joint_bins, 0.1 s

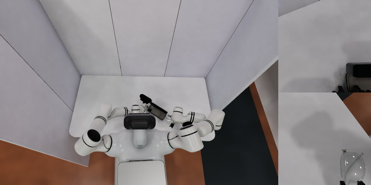R joints 25 79 -141 -125 -142 -89 20, 209 -263 84, 14 -10 -98, -78 61 -18, 28. L joints -67 -122 153 56 150 40 -238, 377 -90 21, 42 -32 -85, -62 -79 0, 25. Camera -183 6 1336, 48 -2 -88, -5 -100 -1

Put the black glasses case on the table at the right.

128 128 128 128 128 128 128 0 131 137 128 151 133 141 121 102
